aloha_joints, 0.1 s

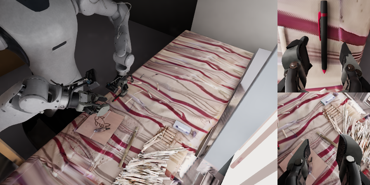R joints -65 -58 67 -128 -40 -7 66, 404 -37 315, 49 71 -51, 81 -59 -3, 45. L joints 88 -31 -51 -117 68 -39 -48, 205 224 19, 1 -27 -96, -100 -6 0, 49. Camera 773 -302 859, -42 53 -74, 78 62 0
[1.534, -0.545, -0.898, -2.048, 1.186, -0.681, -0.842, 0.41, -1.134, -1.004, 1.178, -2.241, -0.696, -0.120, 1.147, 0.38]

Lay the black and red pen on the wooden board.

[1.528, -0.554, -0.885, -2.032, 1.203, -0.681, -0.833, 0.41, -1.134, -1.004, 1.178, -2.241, -0.696, -0.120, 1.147, 0.38]
